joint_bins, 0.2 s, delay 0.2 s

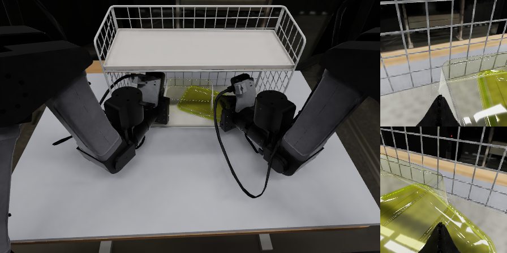R joints 30 124 35 78 4 1, 413 -84 43, 88 43 -20, 44 -90 0, 0. L joints -32 126 41 76 -12 -1, 436 79 51, 92 -34 -17, -35 -94 -1, 0. Camera -18 31 464, 62 -5 -78, -5 -100 2

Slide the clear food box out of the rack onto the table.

129 129 131 128 127 127 1 127 128 129 130 129 128 0
